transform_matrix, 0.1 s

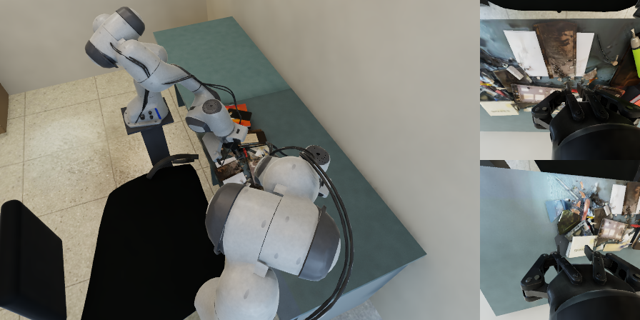R 355 -215 121, 0 20 -98, 0 98 20, 62. L 284 113 39, 31 0 -95, -1 100 -1, 23. Camera -52 -705 1112, 24 58 -78, 92 -38 0
right matrix: -1.000 0.002 -0.001 0.355 0.002 0.979 0.203 -0.215 0.001 0.203 -0.979 0.121; gripper: 0.062
left matrix: -0.951 -0.011 0.309 0.284 -0.012 1.000 -0.002 0.113 -0.309 -0.006 -0.951 0.039; gripper: 0.023

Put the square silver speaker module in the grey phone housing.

left matrix: -0.952 -0.004 0.307 0.284 -0.004 1.000 0.000 0.114 -0.307 -0.001 -0.952 0.025; gripper: 0.022
